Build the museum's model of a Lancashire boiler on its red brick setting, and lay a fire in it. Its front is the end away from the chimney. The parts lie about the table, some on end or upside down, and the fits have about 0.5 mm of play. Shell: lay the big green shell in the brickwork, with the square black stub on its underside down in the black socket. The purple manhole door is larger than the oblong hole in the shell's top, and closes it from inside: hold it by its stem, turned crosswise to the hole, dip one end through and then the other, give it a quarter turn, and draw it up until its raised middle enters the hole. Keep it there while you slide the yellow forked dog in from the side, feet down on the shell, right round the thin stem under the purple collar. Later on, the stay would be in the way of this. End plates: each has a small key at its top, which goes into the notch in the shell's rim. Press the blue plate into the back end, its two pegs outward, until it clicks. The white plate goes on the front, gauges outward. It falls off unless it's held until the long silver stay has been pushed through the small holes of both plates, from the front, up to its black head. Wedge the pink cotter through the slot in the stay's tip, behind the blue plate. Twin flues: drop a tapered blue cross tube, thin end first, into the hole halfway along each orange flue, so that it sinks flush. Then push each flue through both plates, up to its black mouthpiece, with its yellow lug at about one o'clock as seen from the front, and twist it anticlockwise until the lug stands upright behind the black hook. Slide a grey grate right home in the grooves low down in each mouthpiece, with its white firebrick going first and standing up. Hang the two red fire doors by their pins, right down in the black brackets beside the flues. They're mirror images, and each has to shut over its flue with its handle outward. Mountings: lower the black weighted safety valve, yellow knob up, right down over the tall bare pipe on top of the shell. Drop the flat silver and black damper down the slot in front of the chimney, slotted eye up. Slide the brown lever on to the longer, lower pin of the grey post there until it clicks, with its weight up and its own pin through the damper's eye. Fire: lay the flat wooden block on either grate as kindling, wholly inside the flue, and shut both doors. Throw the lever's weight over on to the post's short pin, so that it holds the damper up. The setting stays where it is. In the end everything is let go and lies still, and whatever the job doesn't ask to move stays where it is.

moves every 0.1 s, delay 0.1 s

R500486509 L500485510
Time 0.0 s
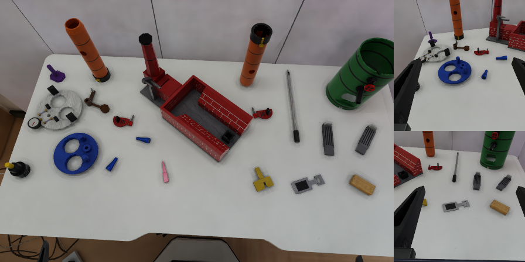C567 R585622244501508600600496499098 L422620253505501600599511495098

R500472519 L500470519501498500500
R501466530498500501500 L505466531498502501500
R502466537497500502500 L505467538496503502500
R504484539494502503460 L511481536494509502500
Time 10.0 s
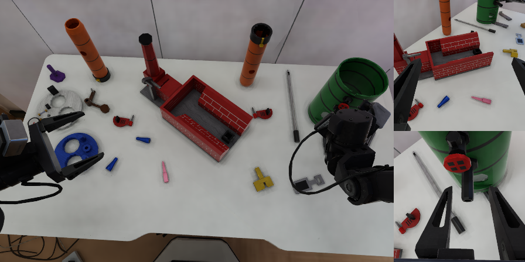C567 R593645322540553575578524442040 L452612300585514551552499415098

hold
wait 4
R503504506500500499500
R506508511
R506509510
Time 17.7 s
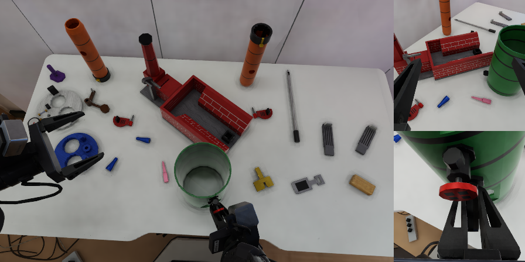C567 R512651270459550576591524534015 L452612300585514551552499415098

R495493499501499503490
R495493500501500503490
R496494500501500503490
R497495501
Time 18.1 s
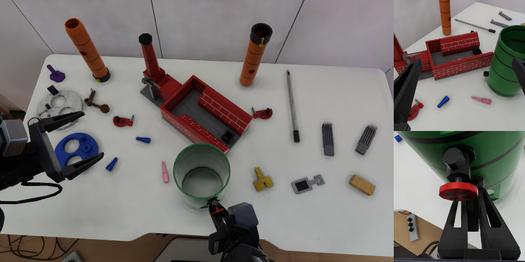C567 R511651270457549576590525534015 L452612300585514551552499415098

R498496501
R499498501
hold
hold
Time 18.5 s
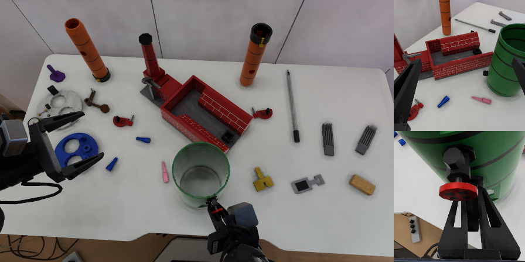C567 R511650270457548576590526535015 L452612300585514551552499415098

hold
R500502500
R500505500
R500508500
R502510499
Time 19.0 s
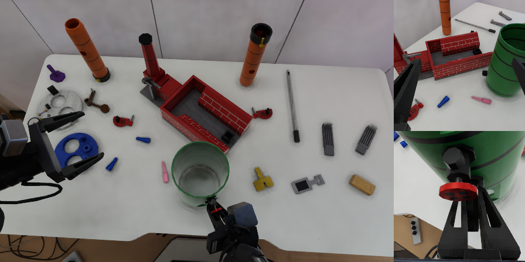C567 R510650270456547577590527535015 L452612300585514551552499415098

R502510499
R501509499
R501506499
R502505499
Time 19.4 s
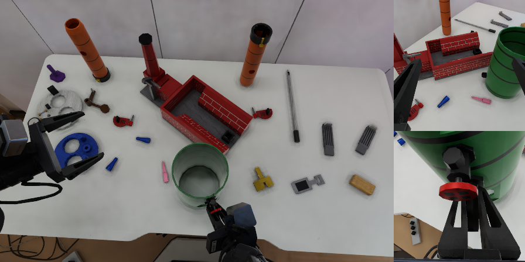C567 R510652270456547577590527535015 L452612300585514551552499415098

R502505499
R502505499
R502504498
R502504499
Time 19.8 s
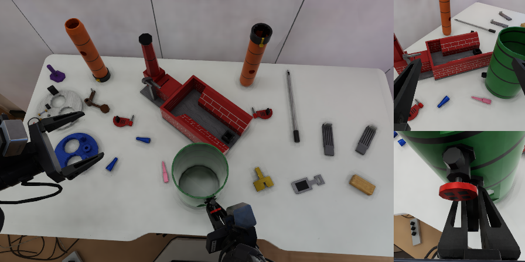C567 R510652271456547577590527535015 L452612300585514551552499415098

R502504499
R502504499
R502504499
R501503499
R501502499
R501502499
R501502499
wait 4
R501501500499500499518
R501501500499500499518
R500500500500500500514
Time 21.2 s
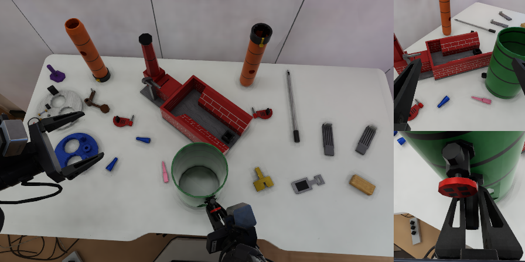C567 R511653270457548576590527534024 L452612300585514551552499415098

R498498501
R499498501
hold
hold
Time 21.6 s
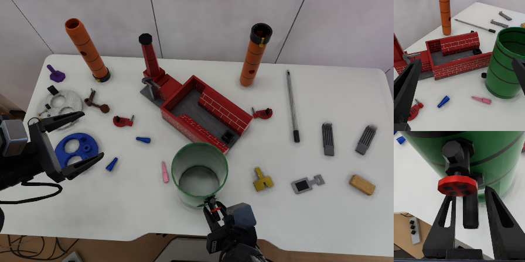C567 R510653270456547576590527535032 L452612300585514551552499415098

R510491492499500500540 L506506491504498506460
R519482484498499500540 L512512481507495511460
R516481485499499501540 L513509479505496508460
R518480496498498503532 L515508480505499508460
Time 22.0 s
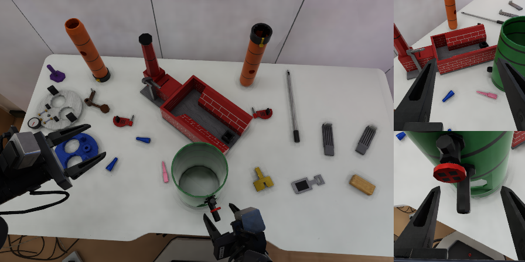C567 R515649267456549575590527534071 L454615297580519557556509418059

R524480504495497503520 L517510481505501510471
R531474510495499503507 L521511479505502511487
R522481509497501502500 L514507485503501507500
R520480510499501504500 L515506485502503506500
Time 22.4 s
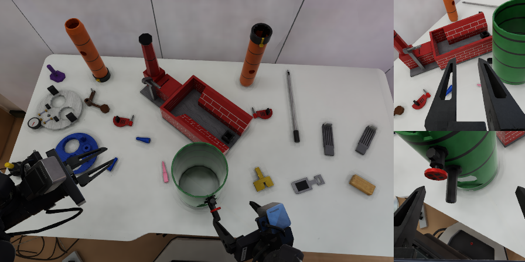C567 R523642266451553570587533536097 L460619290577525559555523419025

R522479512498499505500 L518507485504504509500
R529472516498501506500 L522508482505505511500
R521479513499502504500 L515505487503504507500
R521479513501503506500 L515505487503505506500
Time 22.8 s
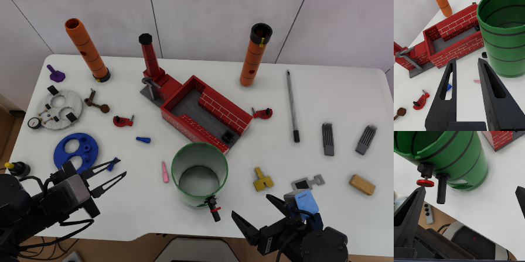C567 R532635270447553566585539536097 L466622285576531558548534419025

R525480513501502506500 L517506488504505508500
R532476517501504507500 L521507484504506510500
R522482513501503505500 L515504489503505506500
R521485513503504504500 L519505488505507508500
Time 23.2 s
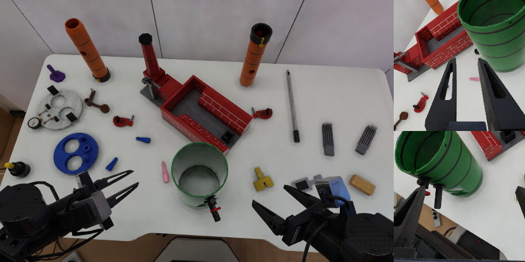C567 R539629273444550566582545536097 L471625281575536556540542419025

R522486512504502505500 L523510487508507513500
R527484515505504506500 L528512484509509515500
R527484516505504506500 L528513484509510515500
R528486516506503505500 L527514486510509514500
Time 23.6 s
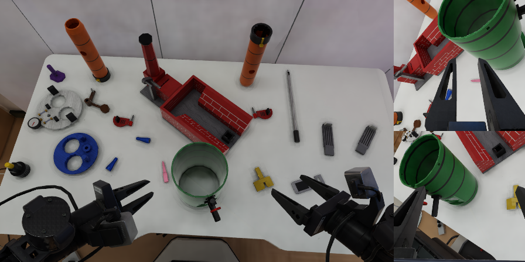C567 R547624277442543569579550536097 L479627277573541554526557422025

R529488516507503504500 L525514488511508514500
R529488516507504504500 L524515488511508514500
R529491516506504504500 L524515489511507513500
R529491516507502503500 L523515490512506513500
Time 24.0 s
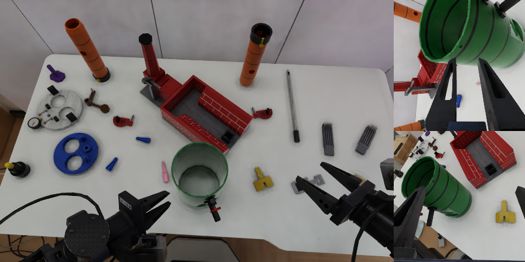C567 R558618282440531574576552540097 L488633272569547555503574433025

R529492516508500502500 L523516490512506514500
R529492517509500501500 L522516491512506514500
R530491518510501501500 L522516492513506514500
R527492516509499501500 L521516492513504513500
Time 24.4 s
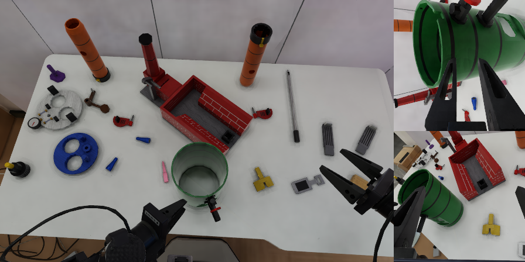C567 R567615287438522575573550546097 L495638269564549559486583447025

R525494514508498500500 L521517492513504513500
R516496510505500500500 L514511494507503508500
R514497509504500499500 L511511496506502507500
R513496507505498499500 L511508498509501508500
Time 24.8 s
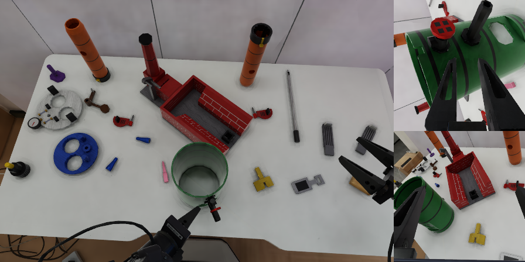C567 R575612291435514575572545553097 L502644267559548565469588464025

R515496509505498500500 L513512496508501509500
R510497506504499500500 L509507497504501505500
R506499504 L507505497503501504500
R503499501 L506505498505500504500
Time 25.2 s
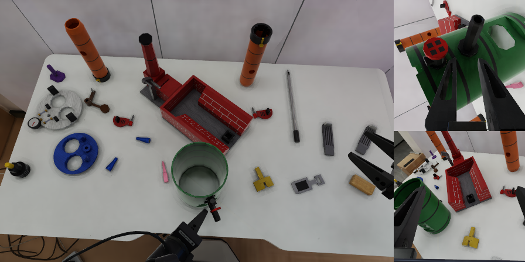C567 R579611293433510574570542558097 L506646266555546569461588472025

R502500501 L507507498505501505500
L506508498504501505500
L507505498504500504500
L507505498505500504500
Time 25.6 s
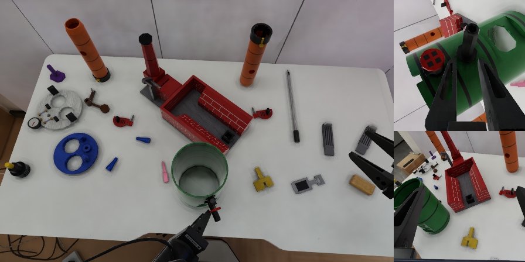C567 R579611293433510574570542558097 L508648265553545572456587478025

L505504498503501503500
L502503499
hold
hold
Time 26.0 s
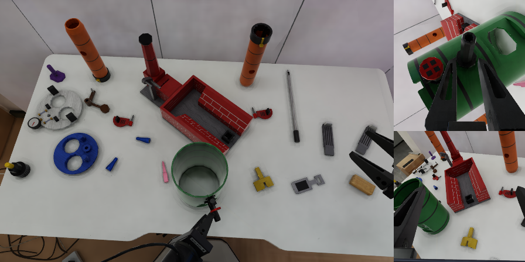C567 R580611293434510574570542558097 L509650265551544574453586482025

L503504507
L506507514499499499500
L506510518
L507510518
L506508515
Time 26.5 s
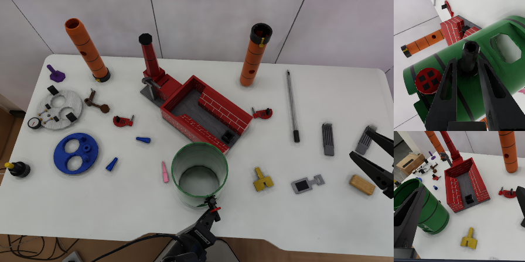C567 R580611293434510574570542558097 L511651268552544573454587481025

L505507512
L503504507
L501501504
L500500502501500500476
